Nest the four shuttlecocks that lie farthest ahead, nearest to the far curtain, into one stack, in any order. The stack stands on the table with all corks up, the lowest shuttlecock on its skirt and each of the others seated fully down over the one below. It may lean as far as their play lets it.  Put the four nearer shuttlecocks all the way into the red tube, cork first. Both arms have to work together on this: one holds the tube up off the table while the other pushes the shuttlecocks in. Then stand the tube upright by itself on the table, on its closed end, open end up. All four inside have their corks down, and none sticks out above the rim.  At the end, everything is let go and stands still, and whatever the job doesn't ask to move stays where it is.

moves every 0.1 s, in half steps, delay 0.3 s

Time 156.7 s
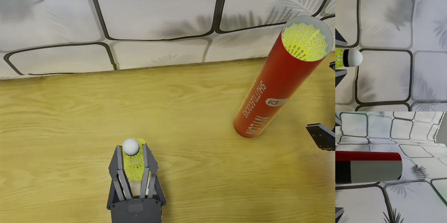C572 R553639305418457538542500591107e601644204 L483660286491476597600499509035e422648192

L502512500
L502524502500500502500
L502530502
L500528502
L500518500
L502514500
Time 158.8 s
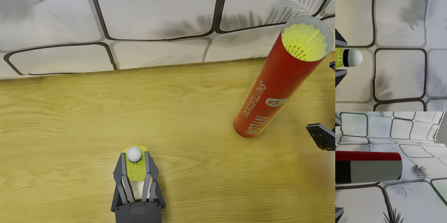C572 R553639305418457538542500591107e601644204 L483675286492475597600501509035e429651195

L498510498
L498510500
L500508500
hold
hold
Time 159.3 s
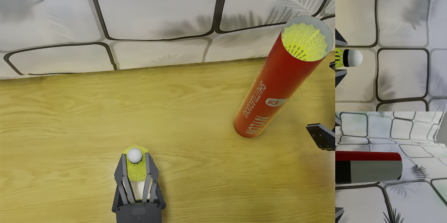C572 R553639305418457538542500591107e601644204 L483678286492475597600501508035e431652194

hold
hold
L500500502500498502526
L500500500500500502526
L500498500500500500518
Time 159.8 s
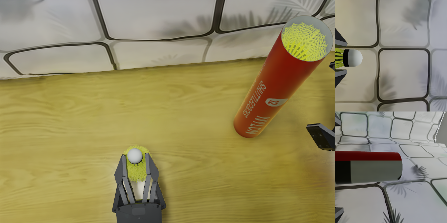C572 R553639305418457538542500591107e601644204 L483678286492475597600500509035e431652195

hold
hold
hold
hold
hold
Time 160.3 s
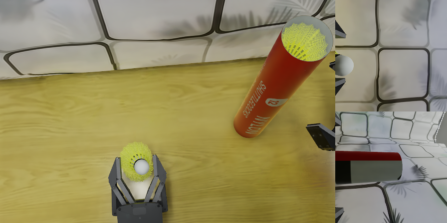C572 R553639305418457538542500591107e601644204 L483678287492475596600501509060e431652194

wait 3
L501500488
L502498476
L504498470
L504498470
L505498478
L505498480e506496476
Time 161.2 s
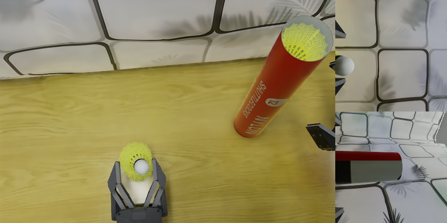C572 R553639305418457538542500591107e601644204 L483678283491475596600501509060e431652192

L503496478e508496473
L502498476
L503496482
L503496484
L501498484
